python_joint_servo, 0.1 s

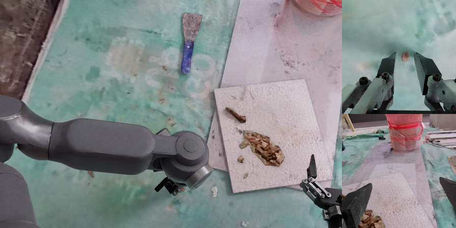R joints -101 76 34 128 13 -12 -1, 417 -216 193, 95 14 -26, 15 -99 0, 88. L joints 7 -51 62 -112 -150 -40 -77, 295 93 12, 0 0 -100, 82 -57 0, 24. Camera 93 59 1028, 36 11 -93, 30 -96 0
right.servo_j([-1.757, 1.325, 0.595, 2.239, 0.223, -0.212, -0.021])
right.gripper.move(0.088)
left.servo_j([0.123, -0.890, 1.080, -1.959, -2.626, -0.690, -1.346])
left.gripper.move(0.024)

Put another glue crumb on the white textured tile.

left.servo_j([0.126, -0.891, 1.081, -1.954, -2.624, -0.685, -1.340])
left.gripper.move(0.016)
